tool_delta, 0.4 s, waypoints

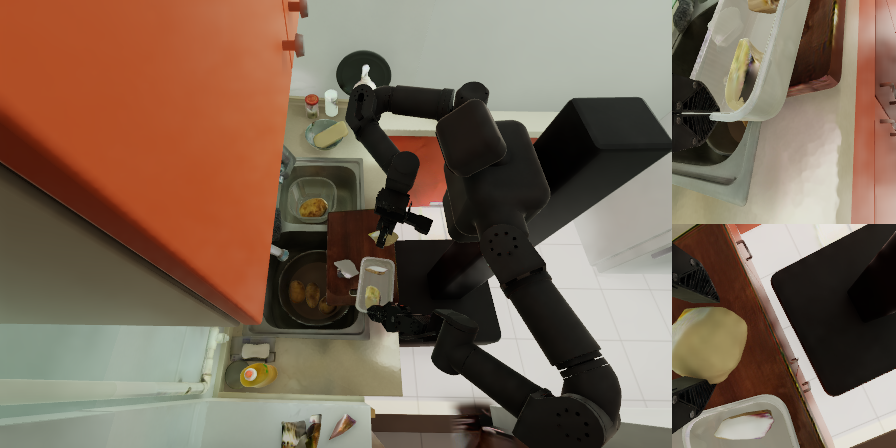R 170 1003 466, 3 100 3, -42 4 -90, 66. L 118 1040 217, -50 80 32, -9 32 -94, 2. Camera 1120, 0 89 46, 100 0 0

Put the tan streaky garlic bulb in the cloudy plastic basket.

R528591490502498497459 L500500500500500500498
